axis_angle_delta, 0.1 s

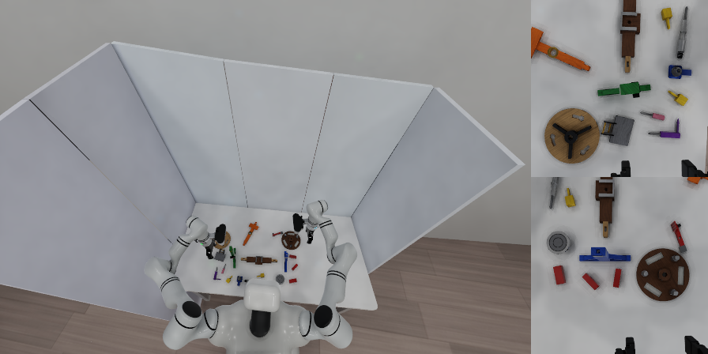R 427 -258 214, 0 0 -100, 100 0 0, 62. L 340 281 210, 0 0 -100, -100 0 0, 62. Camera -51 -41 1334, 63 2 -77, 2 -100 -2

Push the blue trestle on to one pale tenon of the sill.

right position: -0.6 0.9 -0.1; rotation: 0.99 -0.16 0.02 2.3; gripper: 3.7
left position: 0.5 -1.2 0.1; rotation: 0.86 -0.39 0.32 0.2; gripper: 4.3
